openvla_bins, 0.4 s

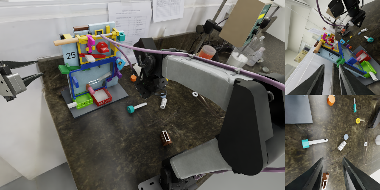R 29 -20 631, 1 24 97, 86 -50 12, 36. L -287 -70 432, 71 -41 58, 20 90 40, 28. Camera 597, 20 -64 -74

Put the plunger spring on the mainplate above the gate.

146 136 152 86 138 165 118 128 128 128 128 128 128 79
